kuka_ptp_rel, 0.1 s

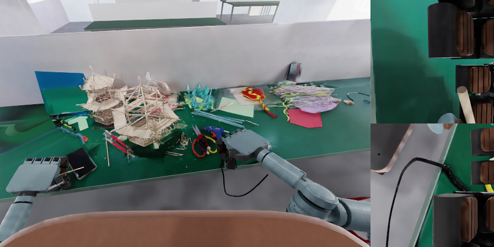R joints 128 -65 12 121 -25 -63 -113, 371 -160 99, -19 2 -98, -98 -4 19, 24, tips -72 -78 104, -74 -110 111, -52 -122 109, -14 -81 62, 5 -92 53. L joints -59 -108 -139 113 -121 -49 -54, 357 484 27, 17 18 -97, 86 44 24, 4, tips -71 88 93, -66 100 99, -42 105 96, -12 82 61, 8 91 52. Torso joints 20. Base. Camera 57 -2 597, 72 -1 -70, -1 -100 0

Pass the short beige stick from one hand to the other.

R: GRIP(24.0)
L: PTP_REL {A1 -0.22, A2 0.05, A3 0.07, A4 -1.25, A5 -0.65, A6 -0.62, A7 1.12}
L: GRIP(3.8)
